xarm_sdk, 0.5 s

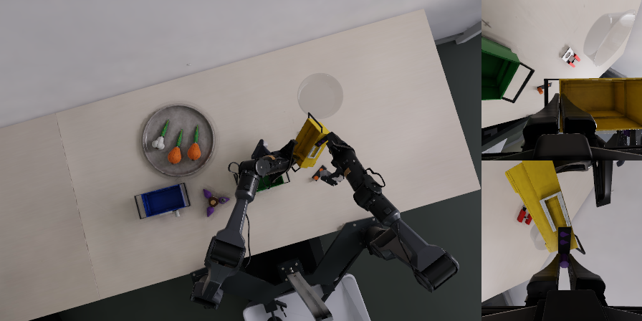R 372 -214 235, 80 6 -60, 49 52 70, 13. L 344 -97 129, -3 -68 -74, 61 -59 52, 3. Camera 339 94 1481, 4 -1 -100, -28 -96 0
right.set_servo_cartesian([371.7, -214.0, 235.2, 130.8, 22.8, 112.8])
right.set_gripper_position(112)
left.set_servo_cartesian([343.8, -97.2, 129.1, 144.8, 25.5, 29.2])
left.set_gripper_position(23)

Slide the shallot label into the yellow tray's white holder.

right.set_servo_cartesian([364.6, -215.6, 226.6, 131.5, 23.0, 113.6])
right.set_gripper_position(0)
left.set_servo_cartesian([341.9, -98.3, 127.9, 145.1, 25.9, 28.8])
left.set_gripper_position(0)
